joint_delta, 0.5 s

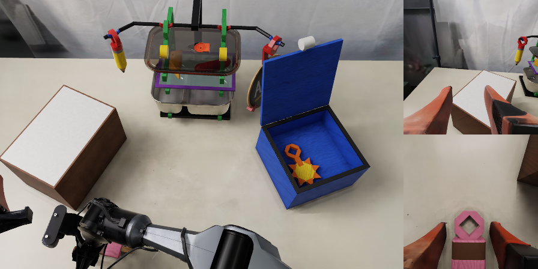R joints 70 139 -114 7 48 -12, 175 235 23, 6 34 -94, 98 -19 -1, 56. L joints 6 18 -28 17 27 -16, 192 330 322, 97 19 -17, 19 -98 -3, 39. Camera -20 -20 849, 50 0 -86, 1 -100 0

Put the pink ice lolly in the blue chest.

R501524481501490501501 L500500500500500500501
